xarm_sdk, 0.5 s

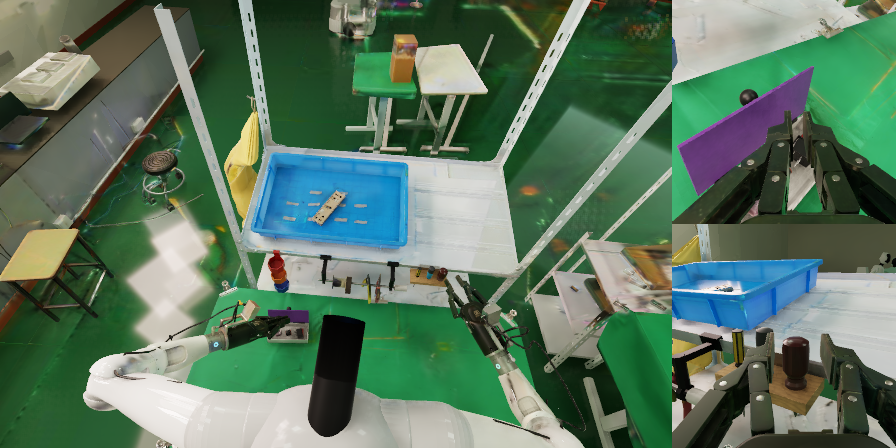R 477 -380 325, 90 41 14, 41 -91 4, 38. L 414 173 105, 52 -73 -44, -67 -67 33, 9. Camera -117 1 1281, 65 1 -76, 4 -100 3
right.set_servo_cartesian([477.5, -379.6, 324.7, 14.0, -81.5, -169.4])
right.set_gripper_position(335)
left.set_servo_cartesian([414.4, 173.0, 104.9, 143.4, -56.8, -13.3])
left.set_gripper_position(82)

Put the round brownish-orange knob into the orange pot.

right.set_servo_cartesian([477.5, -379.7, 324.4, 14.0, -81.5, -169.5])
right.set_gripper_position(342)
left.set_servo_cartesian([405.3, 181.8, 100.0, 143.2, -21.9, -5.2])
left.set_gripper_position(285)
